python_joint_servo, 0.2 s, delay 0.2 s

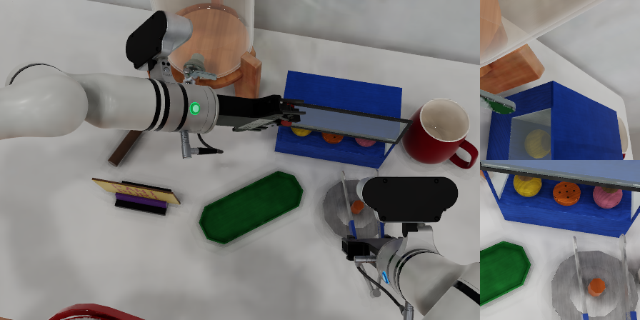R joints 12 99 -128 -119 -163 -85 228, 298 -193 73, 39 4 -92, 13 -99 1, 45. L joints -53 -90 142 73 77 21 -211, 433 -51 169, 33 -74 -58, -4 -63 78, 15. Camera 115 -27 754, 39 5 -92, 12 -99 0
right.servo_j([0.211, 1.727, -2.239, -2.072, -2.847, -1.477, 3.977])
right.gripper.move(0.045)
left.servo_j([-0.917, -1.572, 2.484, 1.279, 1.336, 0.360, -3.688])
left.gripper.move(0.015)

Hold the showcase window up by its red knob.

right.servo_j([0.297, 1.746, -2.243, -2.042, -2.802, -1.514, 3.997])
right.gripper.move(0.043)
left.gripper.move(0.007)
